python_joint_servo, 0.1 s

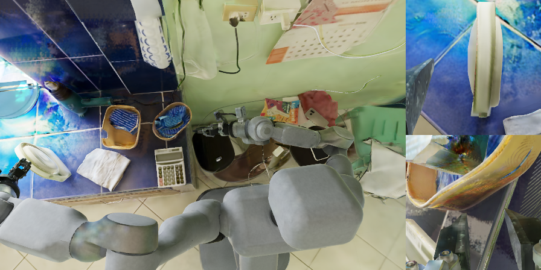R joints -14 64 -33 118 121 -24 47, 369 215 476, 22 82 -53, 44 -57 -70, 28. L joints 58 64 42 -80 -143 24 36, 238 820 736, 51 42 -75, 64 -77 0, 75. Camera 63 222 1569, 25 -3 -97, -12 -99 0
right.servo_j([-0.249, 1.113, -0.583, 2.055, 2.110, -0.416, 0.813])
right.gripper.move(0.028)
left.servo_j([1.005, 1.119, 0.730, -1.400, -2.492, 0.423, 0.620])
left.gripper.move(0.075)

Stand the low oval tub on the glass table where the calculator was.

right.servo_j([-0.142, 1.127, -0.610, 2.052, 1.986, -0.476, 0.867])
